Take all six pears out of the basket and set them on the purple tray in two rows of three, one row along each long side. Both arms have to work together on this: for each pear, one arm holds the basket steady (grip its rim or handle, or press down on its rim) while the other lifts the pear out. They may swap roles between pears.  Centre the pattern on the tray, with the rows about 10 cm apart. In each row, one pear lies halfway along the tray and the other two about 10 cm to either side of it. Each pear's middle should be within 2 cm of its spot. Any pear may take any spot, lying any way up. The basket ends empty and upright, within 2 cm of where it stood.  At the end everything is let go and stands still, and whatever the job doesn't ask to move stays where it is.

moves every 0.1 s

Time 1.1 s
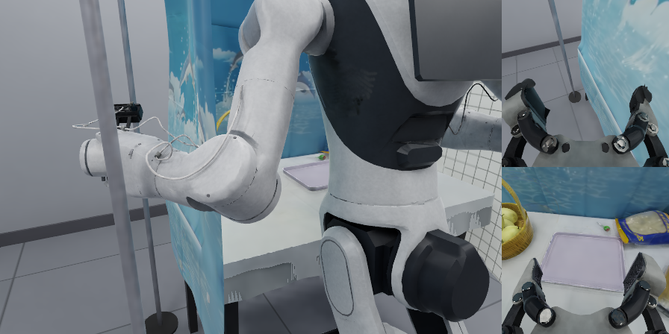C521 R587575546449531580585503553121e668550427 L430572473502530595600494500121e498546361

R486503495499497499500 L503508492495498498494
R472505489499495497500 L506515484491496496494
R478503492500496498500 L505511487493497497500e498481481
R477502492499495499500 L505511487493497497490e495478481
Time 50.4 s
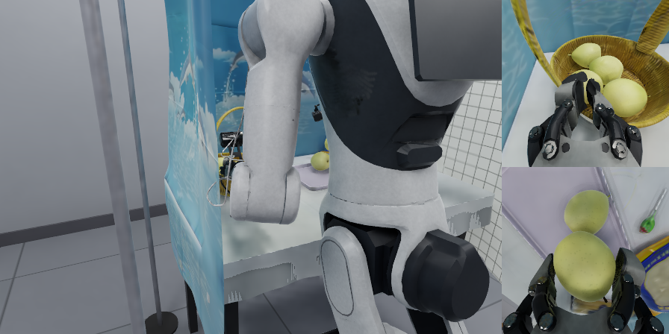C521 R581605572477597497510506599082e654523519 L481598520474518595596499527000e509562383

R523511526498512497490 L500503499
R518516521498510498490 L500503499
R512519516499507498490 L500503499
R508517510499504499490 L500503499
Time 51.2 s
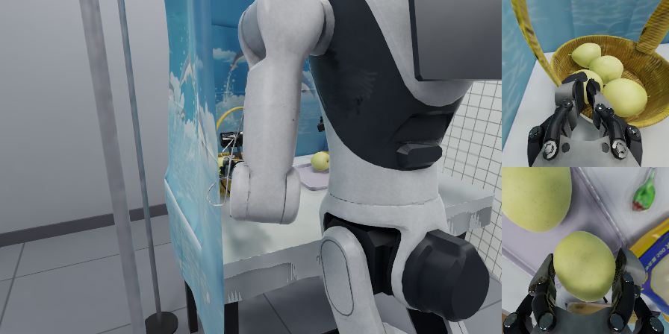C521 R589618581480598497524508597082e648527520 L481598520474518595596499527000e509562383

R499509500 L500503499
R499505500 L500503499
R499505500 L500503499
R499506500 L500503499
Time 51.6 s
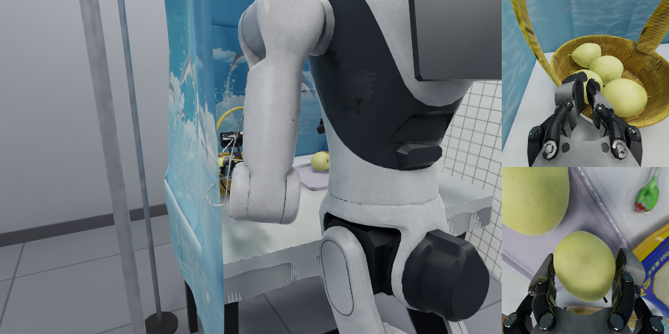C521 R588620581479598497524508597082e647528520 L481598520474518595596499527000e509562383

R500508499 L500503499
R501510498 L500503499
R502509498 L500503499
R503506498499500499524 L500503499
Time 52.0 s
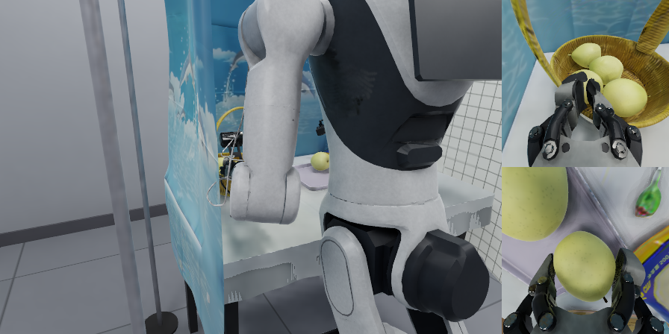C521 R588621581478598497524508597083e646529520 L481598520474518595596499527000e509562383

R503504498500500499524 L500503499
R503504498500500499520 L500503499
R504503499500500499505 L500503499
R504502500 L500503499
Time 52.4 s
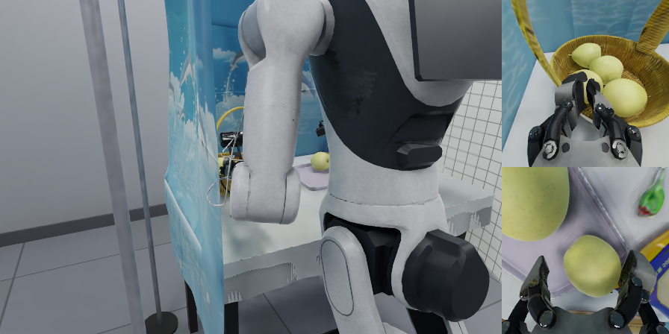C521 R588622581479598497524508597104e646529520 L481598520474518595596499527000e509562383

R503502500 L500503499
R502502500 L500503499
R502502500 L500503499
R502502499 L500503499
R502502499 L500503499
R502501499 L500503499
R502501500 L500503499
R502502500 L500503499
R502502500 L500503499
R502501499 L500503499
R504486500 L500503499
R505472500 L500503499
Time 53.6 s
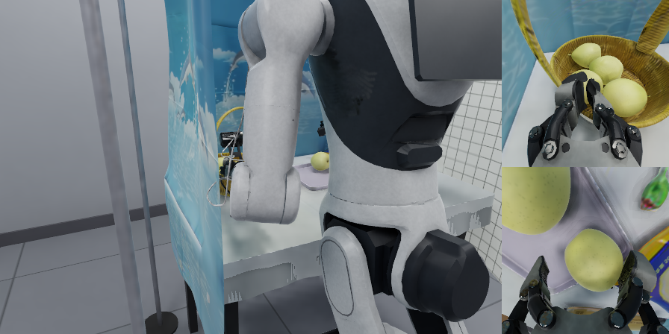C521 R590620580480598496524508597104e648528520 L481598520474518595596499527000e509562383

R501459502 L500503499
R497456501 L500503499
R488468493501501500500 L500503499
R479479485501502499500 L500503499
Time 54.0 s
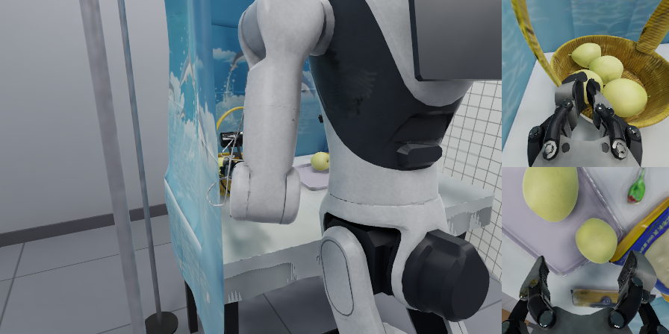C521 R589607578481598497526508596104e653524519 L481598520474518595596499527000e509562383

R471490477500501499500 L500503499
R470495477500501499500 L500503499
R469498475500500499500 L500503499
R469499473500500499500 L500503499
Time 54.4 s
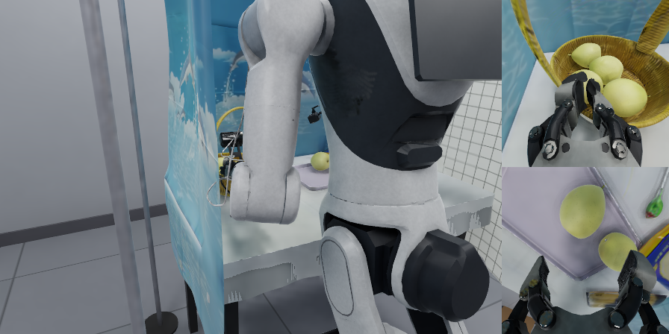C521 R578606569484599498530507595104e652524520 L481598520474518595596499527000e509562383

R470499473500501498500 L500503499
R470500473499501498500 L500503499
R469500473499501499500 L500503499
R470499473500501499500 L500503499
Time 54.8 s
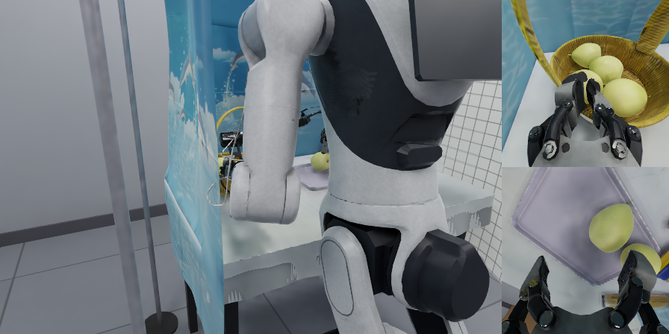C521 R568606559487599498533506594104e647526521 L481598520474518595596499527000e509562383

R470499473500501498500 L500503499
R469499473e481498506 L500503499
R469499473500501499500e479496507 L500503499
R470497476500501498500 L500503499
